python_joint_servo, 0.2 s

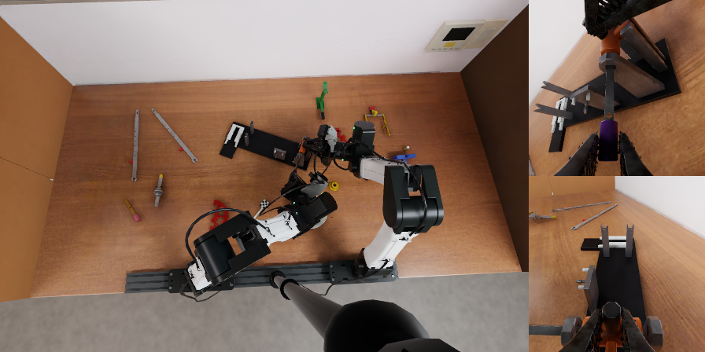R joints -1 112 50 23 -63 -34, 407 -106 114, 37 88 -29, 92 -39 -3, 11. L joints -64 112 55 7 -55 4, 306 -60 93, 90 3 -44, -30 -68 -67, 12. Camera 29 56 949, 31 -2 -95, -5 -100 0
right.servo_j([-0.024, 1.958, 0.872, 0.409, -1.101, -0.594])
right.gripper.move(0.011)
left.servo_j([-1.112, 1.954, 0.954, 0.131, -0.961, 0.068])
left.gripper.move(0.012)

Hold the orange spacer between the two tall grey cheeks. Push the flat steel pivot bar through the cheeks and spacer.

right.servo_j([-0.024, 1.953, 0.873, 0.406, -1.105, -0.594])
right.gripper.move(0.039)
left.servo_j([-1.112, 1.953, 0.951, 0.139, -0.959, 0.075])
left.gripper.move(0.000)
